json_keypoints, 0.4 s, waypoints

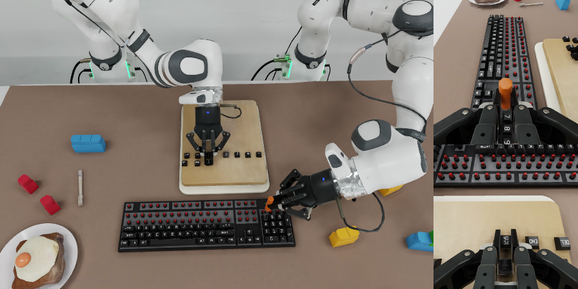R 520 -17 47, 73 0 -68, 0 -100 0, 16. L 701 139 122, 0 -82 -58, -100 0 0, 14. Camera 1059 -31 876, -58 4 -81, 4 100 2
{"right": {"points": [432.2, -17.1, 129.3, 519.9, 0.9, 47.4, 519.7, -35.0, 47.2]}, "left": {"points": [700.1, 237.4, 191.3, 683.8, 139.3, 122.1, 717.4, 139.4, 122.2]}}

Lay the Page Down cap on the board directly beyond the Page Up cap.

{"right": {"points": [430.2, -16.5, 132.7, 519.1, -1.3, 51.9, 519.0, -32.3, 52.0]}, "left": {"points": [699.2, 236.5, 191.8, 689.4, 139.3, 121.5, 709.4, 139.3, 121.5]}}
